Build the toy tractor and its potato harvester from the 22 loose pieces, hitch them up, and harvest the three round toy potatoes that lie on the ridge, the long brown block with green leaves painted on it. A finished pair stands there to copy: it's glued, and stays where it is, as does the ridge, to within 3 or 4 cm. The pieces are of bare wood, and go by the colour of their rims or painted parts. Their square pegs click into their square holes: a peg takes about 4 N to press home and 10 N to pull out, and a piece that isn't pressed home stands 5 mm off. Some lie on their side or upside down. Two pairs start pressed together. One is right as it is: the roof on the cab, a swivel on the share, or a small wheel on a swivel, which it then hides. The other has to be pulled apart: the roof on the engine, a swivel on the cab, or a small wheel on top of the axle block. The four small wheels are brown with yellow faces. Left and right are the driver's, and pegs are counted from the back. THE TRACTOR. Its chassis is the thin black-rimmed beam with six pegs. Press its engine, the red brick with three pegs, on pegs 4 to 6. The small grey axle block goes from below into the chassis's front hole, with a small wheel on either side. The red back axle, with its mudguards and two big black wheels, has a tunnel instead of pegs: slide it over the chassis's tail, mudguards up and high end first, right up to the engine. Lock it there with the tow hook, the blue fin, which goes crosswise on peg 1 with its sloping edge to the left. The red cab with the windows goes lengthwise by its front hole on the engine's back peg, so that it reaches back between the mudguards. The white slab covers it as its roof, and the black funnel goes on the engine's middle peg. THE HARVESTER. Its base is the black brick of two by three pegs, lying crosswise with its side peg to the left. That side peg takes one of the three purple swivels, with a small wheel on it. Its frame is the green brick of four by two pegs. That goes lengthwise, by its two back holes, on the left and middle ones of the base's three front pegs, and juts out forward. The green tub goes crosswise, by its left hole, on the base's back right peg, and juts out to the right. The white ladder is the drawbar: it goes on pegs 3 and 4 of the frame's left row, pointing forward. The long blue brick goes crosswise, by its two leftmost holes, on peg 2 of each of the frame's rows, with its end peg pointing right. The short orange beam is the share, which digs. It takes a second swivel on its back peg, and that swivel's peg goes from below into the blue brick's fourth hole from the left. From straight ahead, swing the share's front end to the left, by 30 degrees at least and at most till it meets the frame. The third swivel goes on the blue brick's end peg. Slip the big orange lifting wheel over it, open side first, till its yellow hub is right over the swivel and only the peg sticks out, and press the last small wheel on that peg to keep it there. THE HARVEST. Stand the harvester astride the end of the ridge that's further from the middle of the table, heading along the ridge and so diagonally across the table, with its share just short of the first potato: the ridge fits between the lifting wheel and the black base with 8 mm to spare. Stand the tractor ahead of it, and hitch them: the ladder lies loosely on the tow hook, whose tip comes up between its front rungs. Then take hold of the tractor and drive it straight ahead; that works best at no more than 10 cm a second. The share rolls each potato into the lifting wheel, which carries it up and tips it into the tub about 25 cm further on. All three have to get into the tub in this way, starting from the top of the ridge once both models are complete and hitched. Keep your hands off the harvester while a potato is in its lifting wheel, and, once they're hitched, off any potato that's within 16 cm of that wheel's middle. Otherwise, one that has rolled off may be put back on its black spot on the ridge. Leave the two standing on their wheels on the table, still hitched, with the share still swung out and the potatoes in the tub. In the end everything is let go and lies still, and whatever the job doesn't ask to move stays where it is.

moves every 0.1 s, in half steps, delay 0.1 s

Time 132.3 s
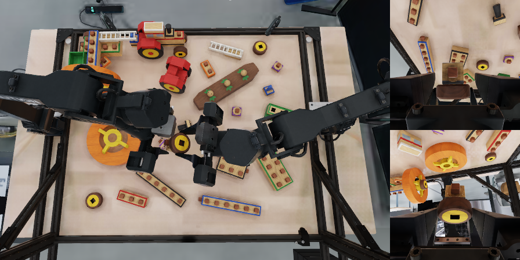C579 R488642267413549507485487402051 L482644268546587480518513597056

L505508497
L504508499
L504510499
L504510499
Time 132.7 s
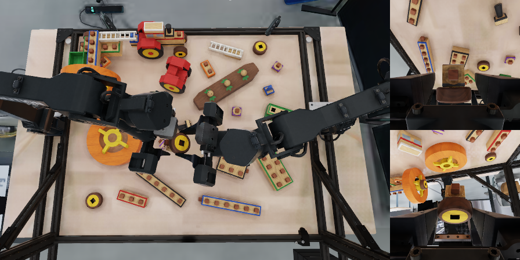C579 R488642267413549507485487402051 L483646268545587480519513597056

L504510499
L504508499
L505510497
L503510497
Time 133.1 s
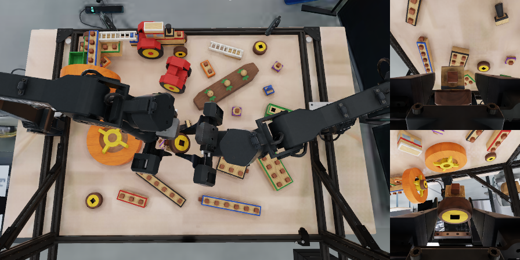C579 R488642267413549507485487402051 L484648267545587480518513597056

L504510499
L504506501
L502502501500500500460
L500500500500500500460
